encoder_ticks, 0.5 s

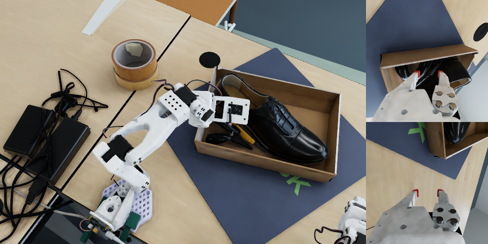R joints -5 -69 45 77 0, 154 -192 94, 58 -6 -81, 81 1 58, 29. L joints 16 -17 17 61 39, 227 124 75, 45 -14 -88, 86 33 39, 32. Camera -140 -5 695, 44 23 -87, 48 -88 1
1990,1257,2563,2926,2046,29,2231,1852,2242,2740,2494,32

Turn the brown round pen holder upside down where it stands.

1990,1257,2563,2926,2046,30,1985,1757,2239,2717,2042,32
